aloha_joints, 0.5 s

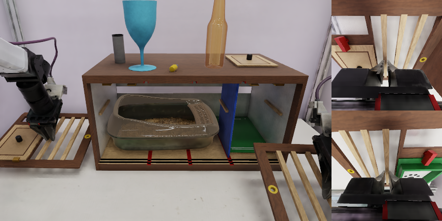R joints -6 64 41 -42 -3 -4, 224 -325 87, 43 0 -90, -2 -100 -1, 11. L joints 9 120 94 -39 2 7, 464 381 71, 42 3 -91, 3 -100 -2, 11. Camera -145 6 425, 92 2 -40, 2 -100 0
[0.158, 2.093, 1.642, -0.686, 0.037, 0.128, 0.13, -0.098, 1.115, 0.711, -0.735, -0.049, -0.075, 0.13]

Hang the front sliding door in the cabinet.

[0.196, 1.616, 1.156, -0.335, 0.128, 0.136, 0.00, -0.030, 0.872, 0.643, -0.545, -0.029, -0.030, 0.00]
